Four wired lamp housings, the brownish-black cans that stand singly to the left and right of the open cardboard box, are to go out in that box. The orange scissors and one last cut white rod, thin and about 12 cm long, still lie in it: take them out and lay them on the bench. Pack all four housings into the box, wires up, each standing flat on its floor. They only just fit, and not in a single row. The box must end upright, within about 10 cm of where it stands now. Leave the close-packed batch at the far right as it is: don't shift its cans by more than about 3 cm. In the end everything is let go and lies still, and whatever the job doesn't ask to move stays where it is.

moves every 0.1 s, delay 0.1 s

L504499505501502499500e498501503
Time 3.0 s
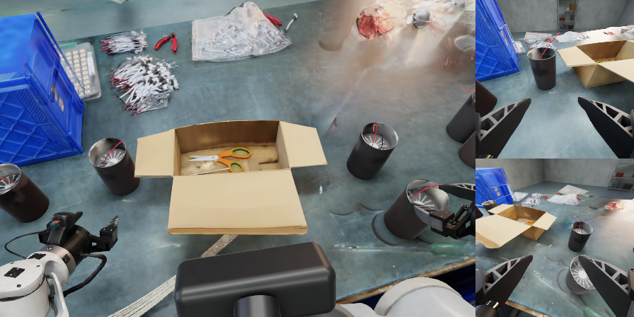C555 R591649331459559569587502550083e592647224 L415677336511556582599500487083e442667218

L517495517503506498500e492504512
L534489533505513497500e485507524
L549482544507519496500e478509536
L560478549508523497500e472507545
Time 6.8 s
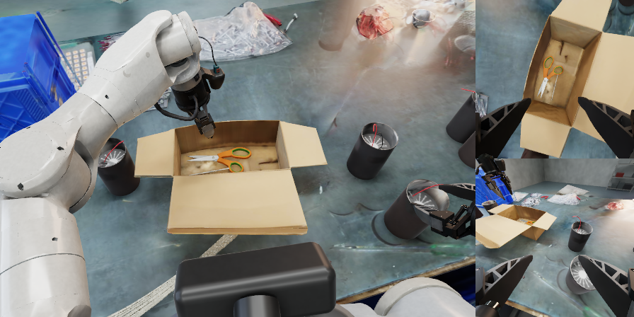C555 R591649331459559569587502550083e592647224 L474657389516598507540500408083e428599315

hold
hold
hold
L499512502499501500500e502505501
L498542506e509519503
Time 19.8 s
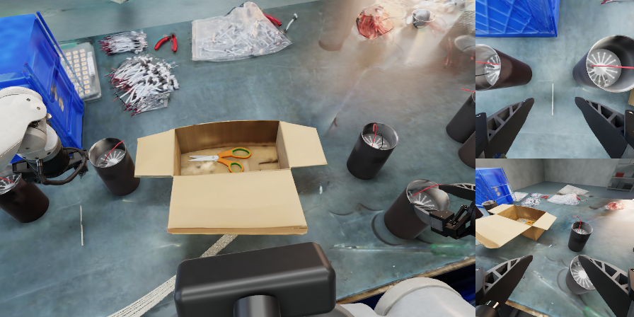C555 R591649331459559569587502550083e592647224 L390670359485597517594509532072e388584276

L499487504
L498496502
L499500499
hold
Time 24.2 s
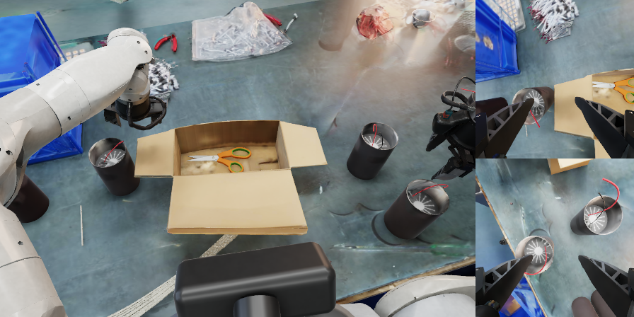C555 R611661360483598503519500598083e611573284 L442663393483595525598516507072e420586308

L610521504496509491500e555528525
L601521493495508491500e551527518
L585518488495506492500e543524511
L564514486495504493500e533518506
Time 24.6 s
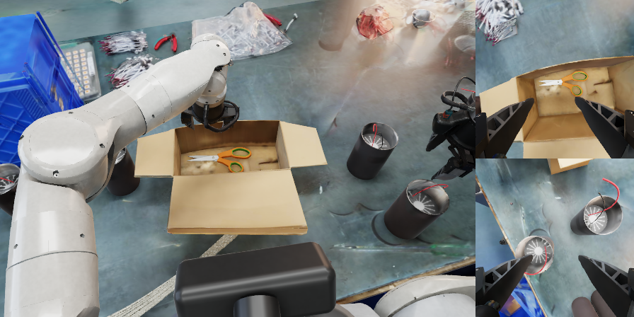C555 R611661360483598503519500598083e611573284 L484670392497598520600504494072e439596317

L537509491497502495500e519511503
L514503497e507504501
L503501500
hold
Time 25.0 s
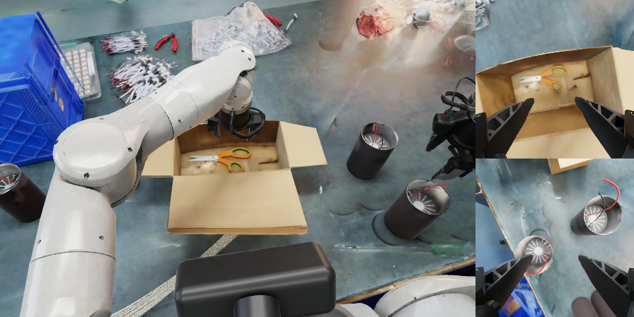C555 R611661360483598503519500598083e611573284 L493673390501598517600500492072e446600318

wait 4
L502508502e504505500
L502529506500499500500e511517501
L502555507e518531500
L500572504e522540497
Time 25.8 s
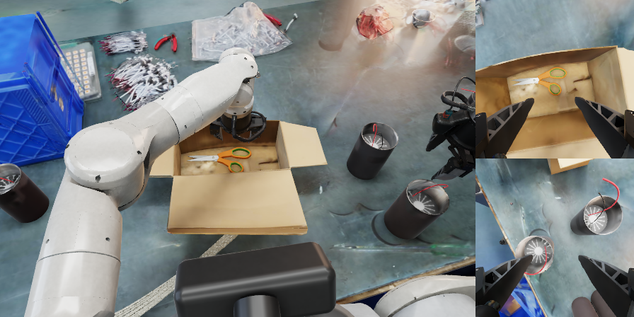C555 R611661360483598503519500598083e611573284 L495684392502598518600500492072e450606318

L498573498e522541494
L497563494e519534493
L498541495499500500500e513522494
L498516498e506509497
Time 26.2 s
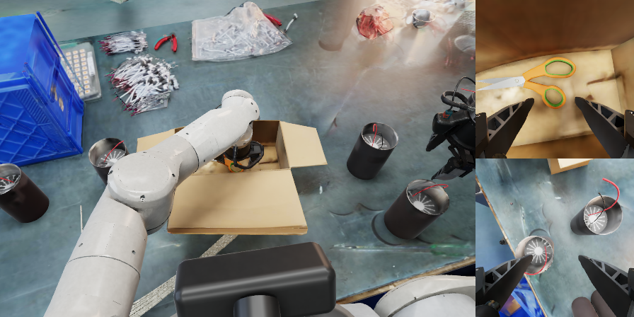C555 R611661360483598503519500598083e611573284 L495709391502598517600499492072e457618316

L498502500
hold
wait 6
L499502501
L499504501
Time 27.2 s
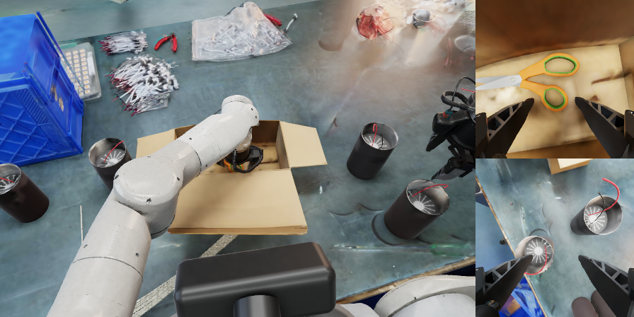C555 R611661360483598503519500598083e611573284 L494709391502598517600499492072e458620316

L500506500
L501506499
L500506499
L500505499
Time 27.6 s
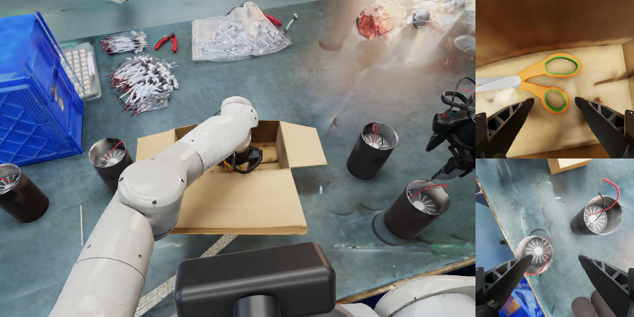C555 R611661360483598503519501598083e611573284 L494711391502598517600499492072e460621315

L500505499
L501506499
L501506499
L501506499
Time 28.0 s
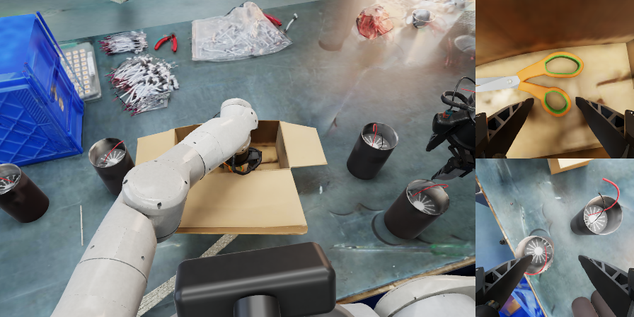C555 R611661360483598503519501598083e611573284 L494712391502598517600500492072e461622315

L500500500
hold
L500500499
hold
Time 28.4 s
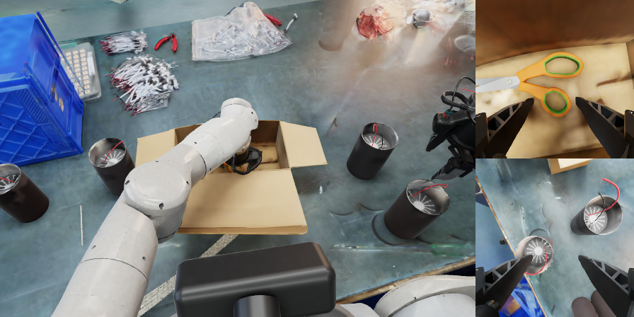C555 R611661360483598503519501598083e611573284 L494712391502598517600500492072e461622315

L500500500500500500460
L500500500500500500460
L500500500500500500460
L500500500500500500460
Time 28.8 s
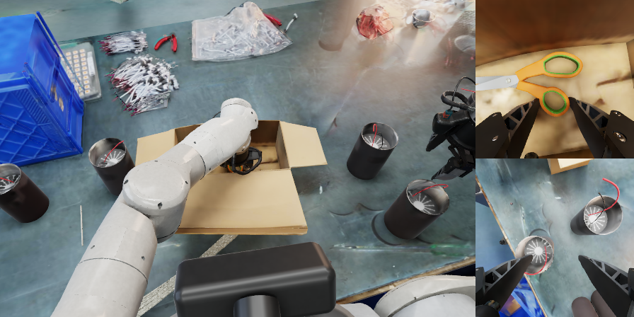C555 R611661360483598503519501598083e611573284 L494712391502598517600500492048e461622315

L500500500500500500460
L500500500500500500460
L500491500
L500482500
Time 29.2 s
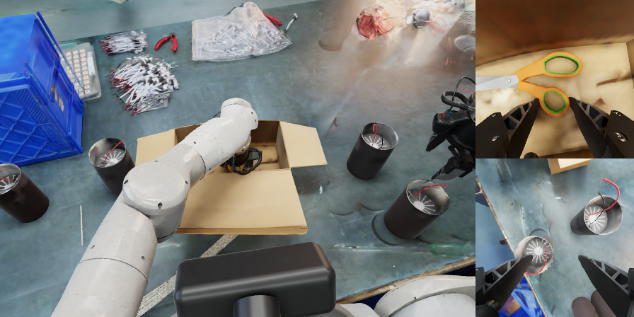C555 R611661360483598503519501598083e611573284 L494711391502599517600500492048e459620316

L501467501
L503458500
L503451501
L503450500
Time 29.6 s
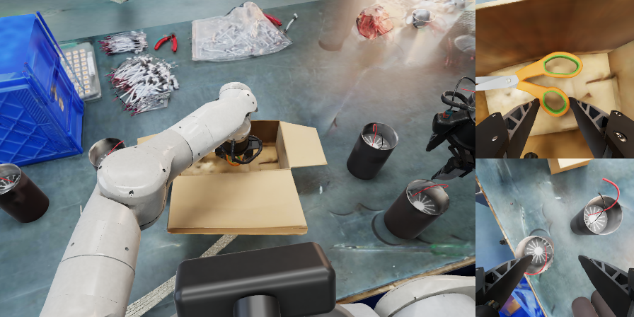C555 R611661360483598503519501598083e611573284 L494695391502599517600500493048e452613318

L502449501
L502449500
L501451501
L501453501
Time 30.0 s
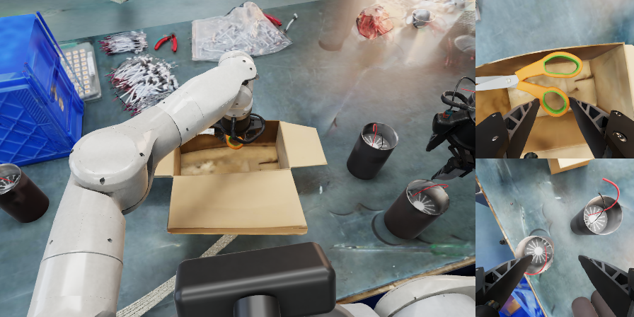C555 R611661360483598503519501598083e611573284 L494675391502599517600499493048e448603318

L501464501
L500474501
L500488500
L500496501
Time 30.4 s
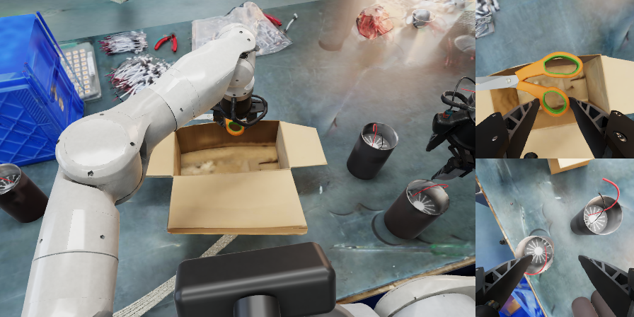C555 R611661360483598503519501598083e611573284 L494663391502598517600499492048e448597318

hold
hold
L498499501501501501490e499498500
L490496505503503503490e493493499
L479490509506504505490e486486498
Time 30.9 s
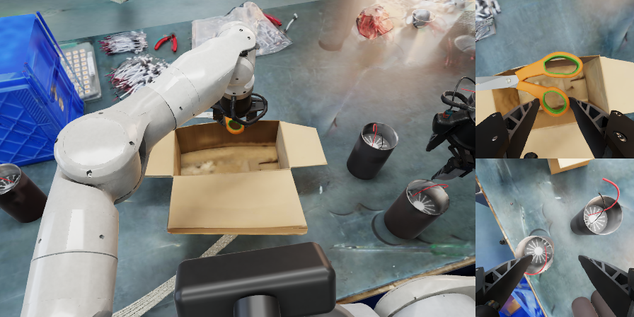C555 R611661360483598503519501598083e611573284 L493663392501598519600501490048e446595318

L467487511508505507490e478479495
L459487509509507509490e472474492
L450489504508509510490e468470488
L443493495505509511490e465467483
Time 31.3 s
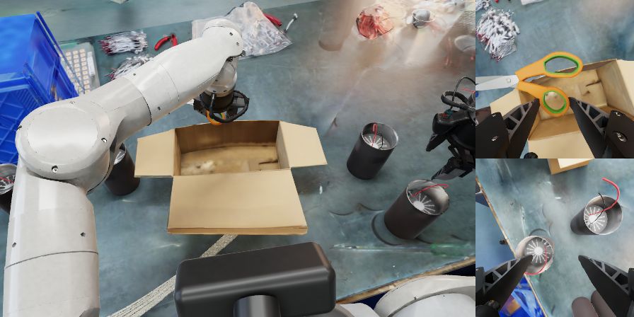C555 R611661360483598503519501598083e611573284 L476658396492595531597514482048e436585314

L436498485502509511490e463467478
L433505473499509509490e462467473
L433512459495507506490e462469468
L438517446491506503490e464473465
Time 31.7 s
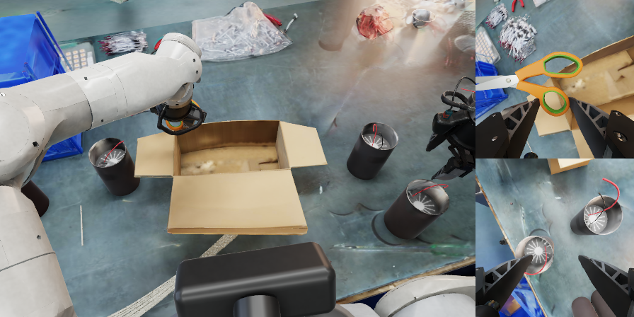C555 R611661360483598503519501598083e611573284 L449659386485594532592525470048e421573304

L446521436488506500490e466478464
L458523430487505497490e469483464
L471523428487504495490e473488466
L482521432488503494490e477492469
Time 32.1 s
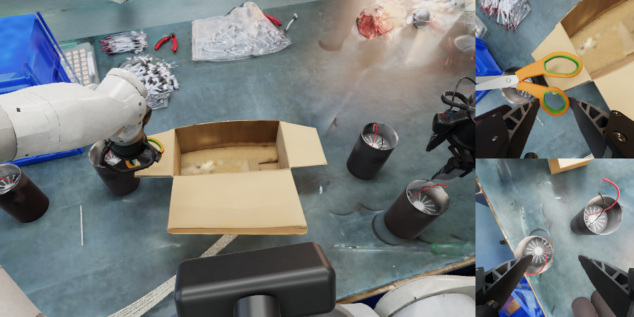C555 R611661360483598503519501598083e611573284 L430668359490598516590516460048e408565290

L492517442489502493490e483495475
L498512456492502494490e488497481
L500507473495501496490e493499488
L501503489e497500495
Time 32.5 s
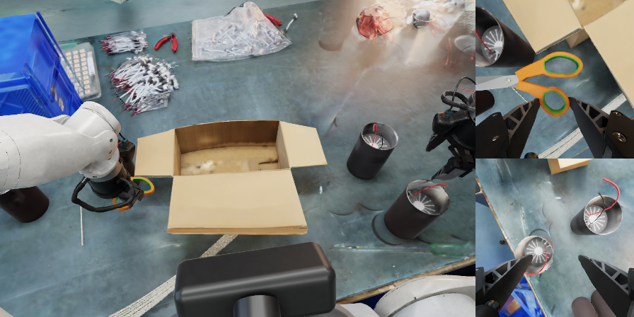C555 R611661360483598503519501598083e611573284 L428674340498600504590503457048e402563282

L500500498
hold
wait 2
L497506499501501500490e498502499
L491521495504503500490e493507497
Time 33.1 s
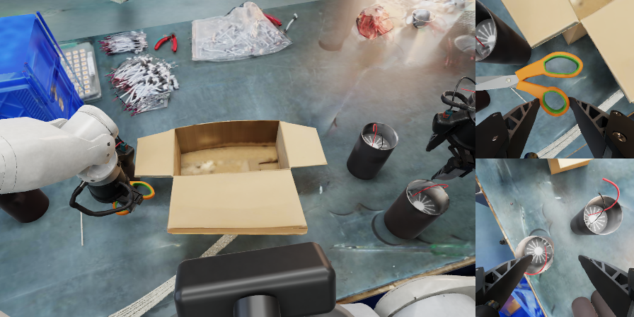C555 R611661360483598503519501598083e611573284 L428674340499600505590503456048e400565280

L487538488505505498490e487513495
L489548478504507495490e484517494
L496547471504508493490e484518493
L504539470503508493490e487515493
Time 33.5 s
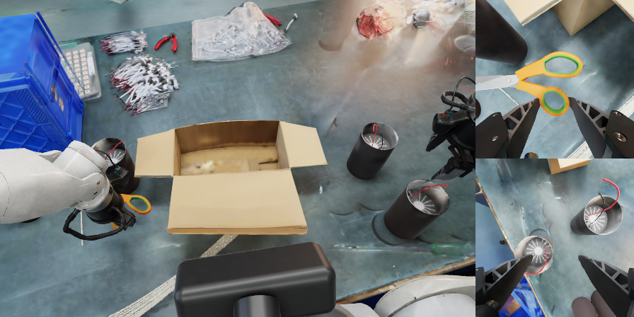C555 R611661360483598503519501598083e611573284 L423691334505599513585503448048e396569278

L506524478501506495490e492510496
L504510490500502498490e497504498
L501502498
hold
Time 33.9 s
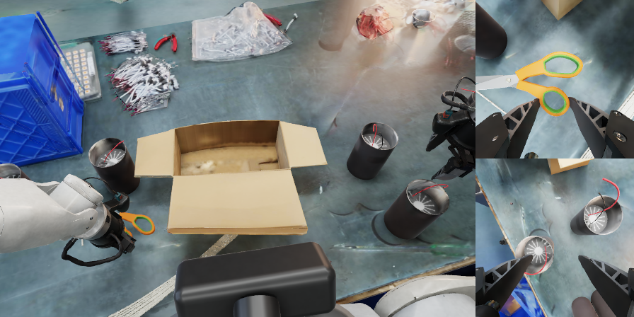C555 R611661360483598503519501598083e611573284 L425697328510599514583500444048e393573277

hold
hold
R501506499501499500460 L501505500
R502512498501499500460 L501509500
R501515496500500500460 L500510500
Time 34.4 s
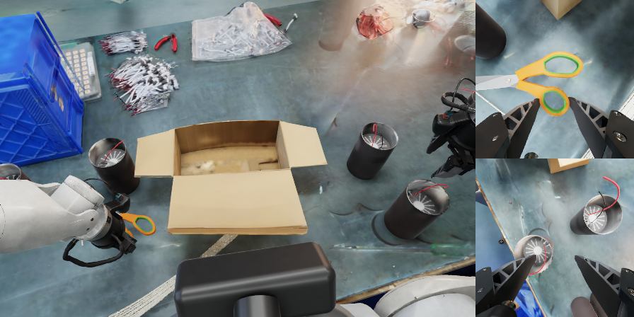C555 R612663360483598504518499598052e611573284 L425699328510599514583499444048e393574278

R500512497499500500478 L499508501
R500514496499500500491 L499510501
R501515498 L499512501
R500516497 L499513501
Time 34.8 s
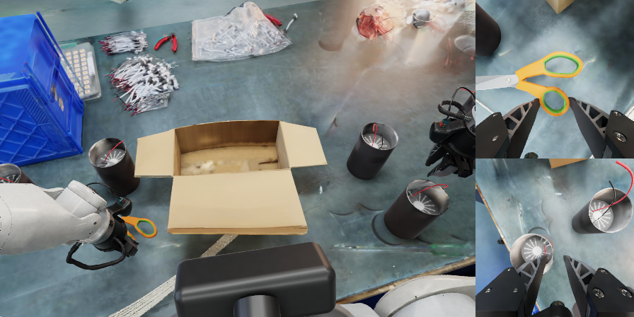C555 R612668359483599504518500598031e612575284 L425703328510599514583499444048e393576280

R500516497 L500513501
R500515497 L500513501
R499515498 L500511501
R499516499 L499510501
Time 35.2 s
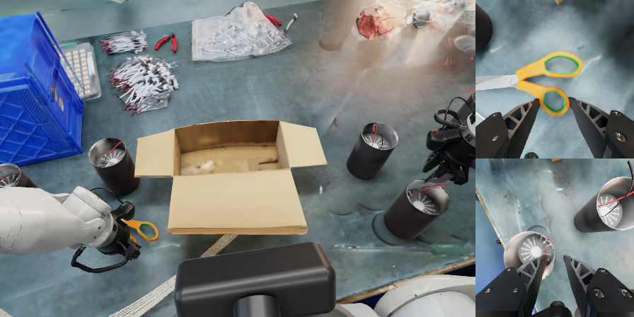C555 R613674358483599503519500598031e613578285 L425708328510599514583499444048e394579283

R499516499 L499509501
R500516499 L499509501
R500511500 L500505501
R500511500 L500503501
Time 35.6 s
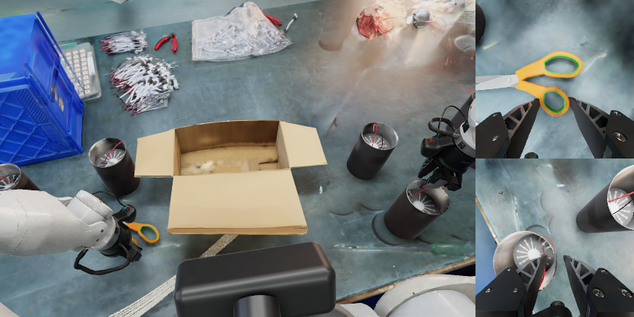C555 R612679358483599503518500598031e613580287 L425711328510599514583499444048e394581285

R500513500 L500503501
R500516499 L500504501
R500511499 L500502501
R500505500500500501469 L499501501500501500516
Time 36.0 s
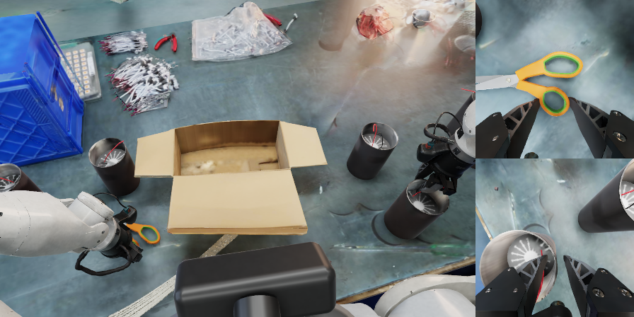C555 R612684358483599503518500598031e613581288 L425712328510599514583499444048e394582285

R500501501501500501469 L499500501500501500516
R500501500500500500482 L499500501500500500514
hold
hold
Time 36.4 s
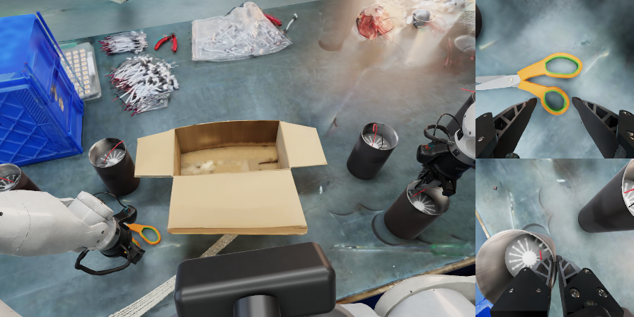C555 R612684358483598503518500598005e613582288 L425712328510598514583499444062e394582285

hold
hold
R499491500 L499493500
R499482501 L499485501
R495467511503501499496 L493474507501498499470
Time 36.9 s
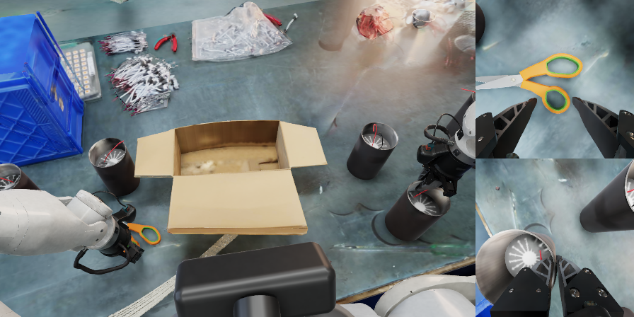C555 R612682358483599502518501598005e612580288 L425709329510599514583500443063e394580283

R492458516503503498496 L486467512502497499470
R488453521504504499496 L477463521503495499481
R488453522504504498496 L473463525503494498500
R488454522504503498496 L469463528503493498500
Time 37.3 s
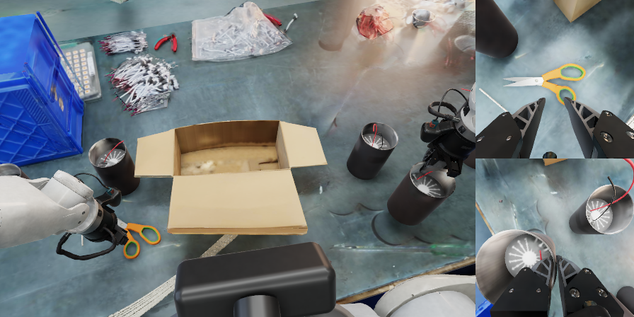C555 R609665364486599506524497597005e610574287 L417695335512598517586498449033e392573276

R488455522503503498496 L468462528503493498500
R489454522504504498496 L468462529503493499500
R489454523504504498496 L468463528503494499500
R491461519503504498496 L474470523503495499500
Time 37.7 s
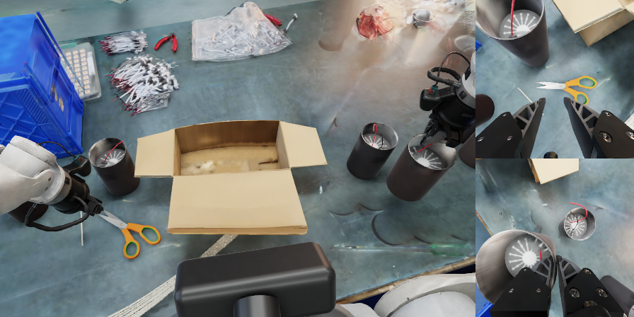C555 R604648371489599510529494596005e606567289 L405680346514597521590497457032e392569271

R494469516503503498496 L479477518502496500500
R497484507 L489488508
R499493504 L496495504
R499497502
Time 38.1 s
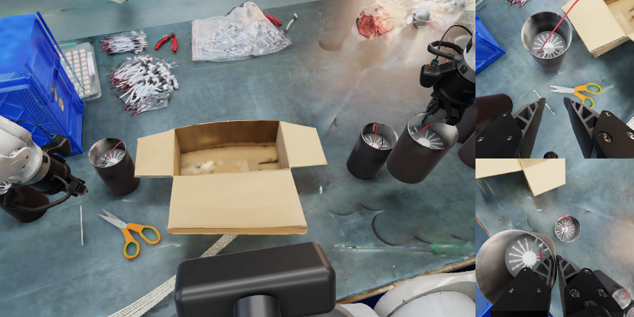C555 R603641375492599512531491595005e603564290 L400674351513596524592497460032e393568270

R499497502
R499497502
R500497502
R500497502
R500498501
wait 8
L494500502501499500500e499502499
L481498509502496499500e498505502
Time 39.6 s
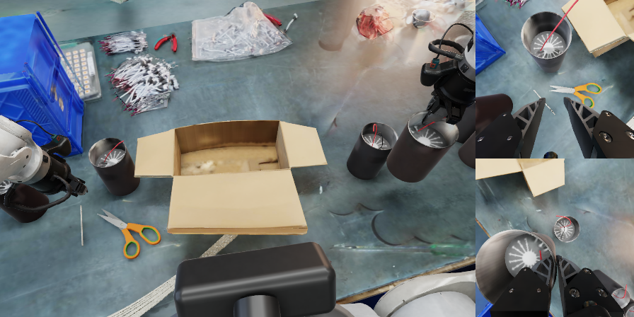C555 R603640375492599512531491595005e603564290 L399674351512596524592498460032e393568271

L463497516502493499500e497509505
L446495519503491499500e496512507
L438492519504489499500e495514507
L434491515504489501500e495515507
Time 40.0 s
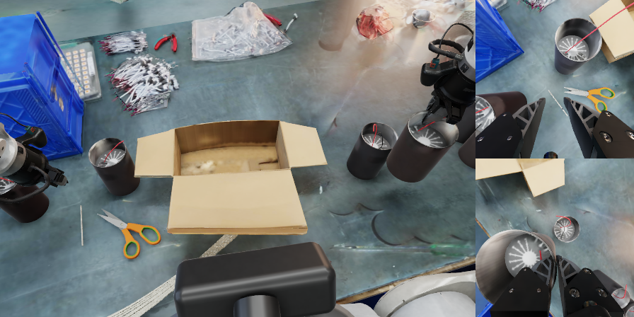C555 R603640375491599512531491595005e603563290 L380672358511595529596498471032e392572273

L438490510504490501500e496514506
L450491505503492501500e497511504
L468494502502495501500e498507503
L487497501e499503501
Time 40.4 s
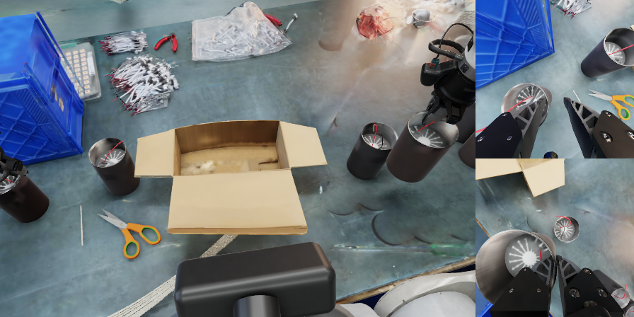C555 R603640375491599512531491595005e603563290 L361668361506594533598500481032e391576275

L497499500
hold
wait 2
R496496506500501499496e496498504
R485484521501503497496e484492516
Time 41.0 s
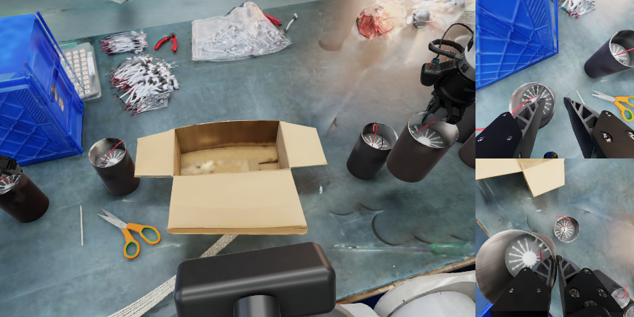C555 R602639376492599513532491594005e599562293 L360668361506594534598500482032e390577275

R465472539503505495496e467486531
R435470553503504495496e451487543
R401481556502502498496e438496553
R370500547499499502496e430509554
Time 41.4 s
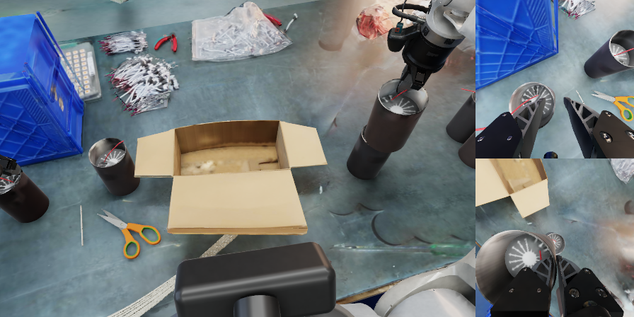C555 R576628395497598517538485591005e583560306 L360668361506594534598500482032e390577275

R355519529495497506496e428520550
R358531508492497510496e434528540
R385532493491498509496e448527527
R429523491494498506496e468520515
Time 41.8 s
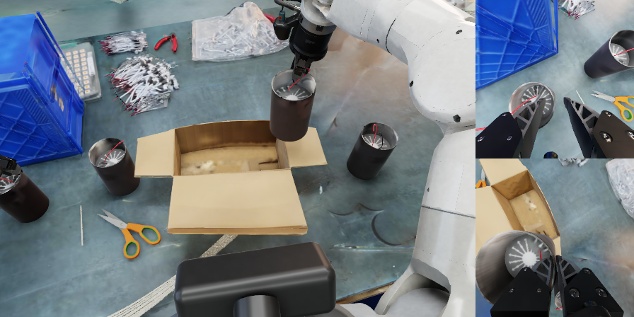C555 R521636401486599508535497593005e560566321 L360668361506594534598500482032e390577275

R472511496497499503496e488509506
R498503501
R502501501
R502502500
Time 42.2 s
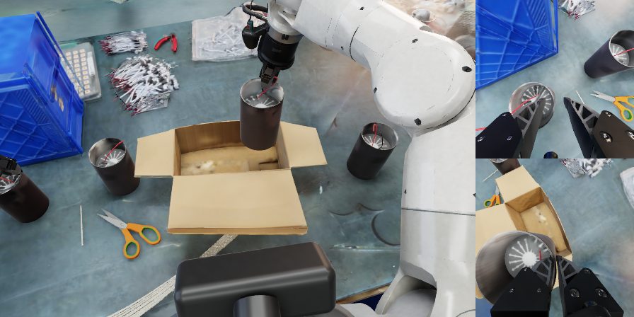C555 R514638400483598506535500594005e554570324 L360668361506594534598500482032e390577275

R502502500
R502502500
R501502500
R501502500
R501502499
R502502500
R502502500
R502502500
R502502500
R502502500
R502502500
R502502500
R502502500
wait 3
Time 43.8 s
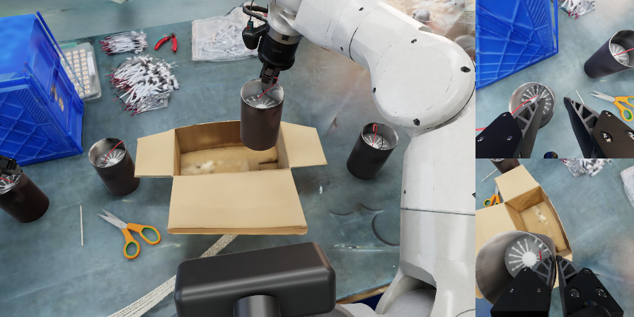C555 R514639400483598506535501594005e554570324 L360668361506594534598500482032e390577275

R502505499 L500506500
R503510498 L499512499
R503513497500500500496 L499516499
R501510497 L499512500
R500510497 L499509500
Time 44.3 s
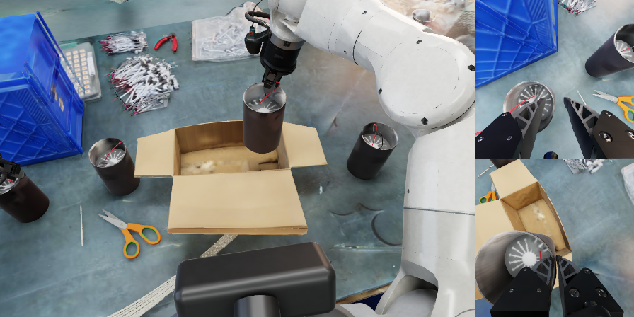C555 R516643400484599506535499594005e556571324 L360673360506594534598500481032e390579276

R498513498 L498509500
R499516498 L499510500
R499516498 L499510500
R499515498e501500500 L499510500
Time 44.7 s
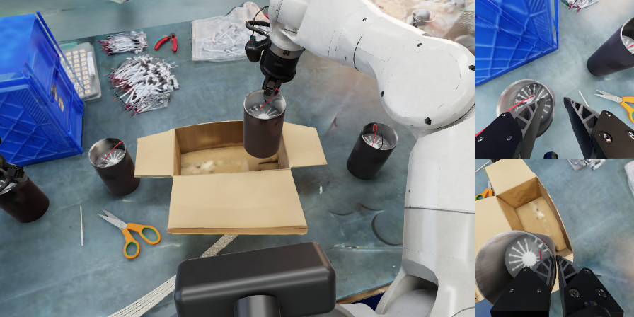C555 R516648400484599507535499594005e557572325 L360677360506594534598500481032e390580277

R498515497e500500500 L499510500
R501511498 L499507500
R500511498 L499505500
R501513498 L499506501
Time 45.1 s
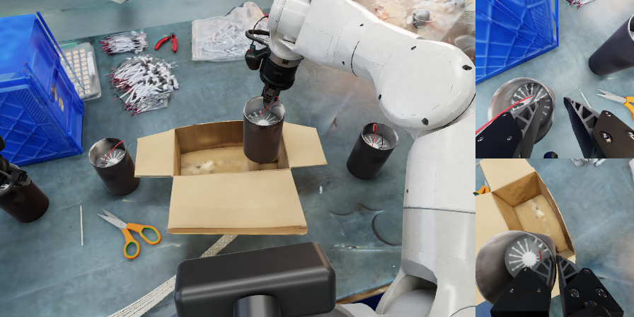C555 R516653399484598507535499594005e557573326 L360680360506594534598500481032e390582278

R500516496 L499507500
R499515496 L499507500
R499515496 L499506501
R500515497 L499507500
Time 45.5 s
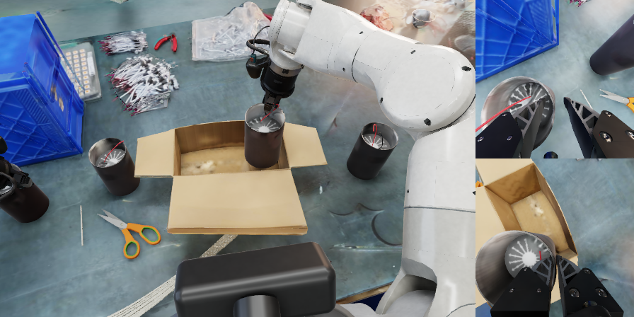C555 R517659399484599507535499594005e558575326 L360683360507594534598500482032e390583279

R500515497 L499507500
R500515496 L500504501500499500468
R500515496 L499501501500499500468
R500515496e501501500 L499500500499500500482
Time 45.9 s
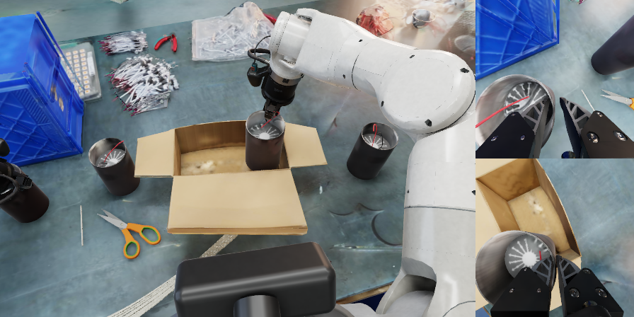C555 R517665398484599507535499594005e559577327 L360684360506594534598500482004e390584279

R500515496e500501500
R502515496
R501515496
R501516496
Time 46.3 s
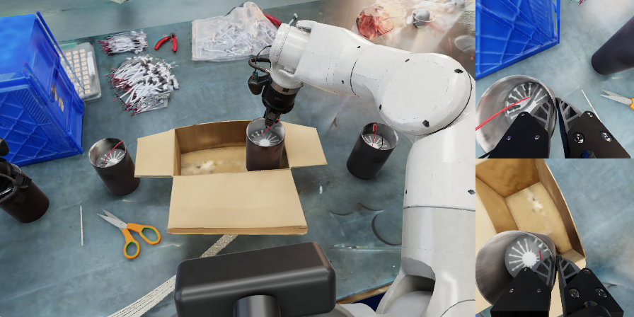C555 R518670397484598507535499594005e560579327 L360684360507594533598499482004e390584279

R501516496
R500514496
R500514496
R500514496
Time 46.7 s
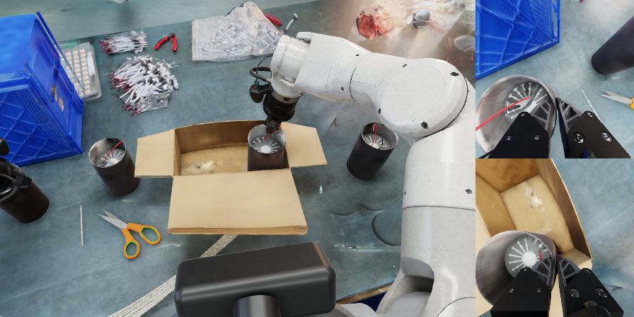C555 R519676396484599507535499594005e560581328 L360684360507594533598499482004e390584280

R500511496
R500511496
R500513496
R500510496
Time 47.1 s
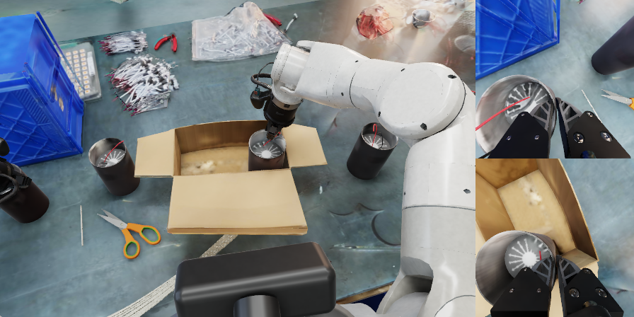C555 R520681396484599507535499594005e561583328 L360684360507594533598500482004e390584280

R502504494
R506501493
R506499494e504490496
R504499496e501491497
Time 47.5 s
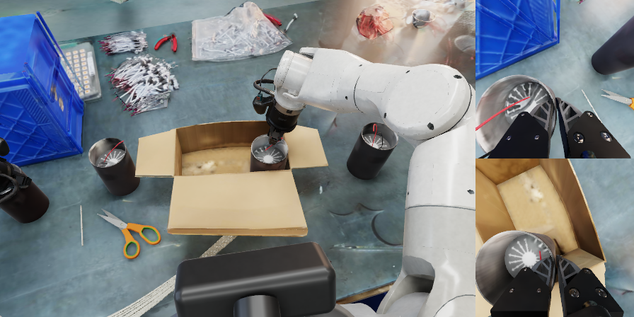C555 R521682393483598506535500594005e563583328 L360684360507594533598500482004e390584280

R503499498501500500514
R501499499501500500514
R500499499500500500511
hold
